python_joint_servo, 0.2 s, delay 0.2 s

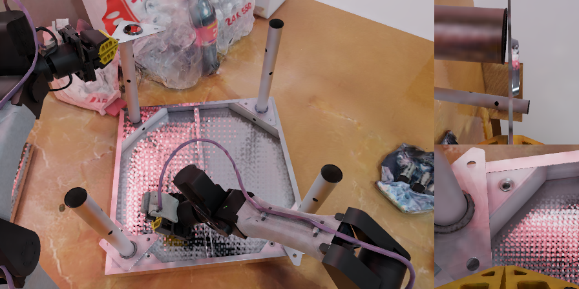R joints 55 108 70 -5 -29 -22, 217 140 121, -3 81 -58, 100 2 -3, 0. L joints 4 105 110 -21 48 -80, 511 216 409, 69 -70 -18, 13 -12 98, 2. Camera -17 -5 831, 54 0 -84, 0 -100 0
right.servo_j([0.962, 1.879, 1.229, -0.084, -0.514, -0.389])
right.gripper.move(0.000)
left.servo_j([0.061, 1.830, 1.928, -0.359, 0.836, -1.389])
left.gripper.move(0.002)

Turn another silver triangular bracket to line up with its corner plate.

right.servo_j([0.962, 1.879, 1.228, -0.082, -0.518, -0.390])
left.servo_j([0.064, 1.810, 1.917, -0.313, 0.800, -1.368])
left.gripper.move(0.000)
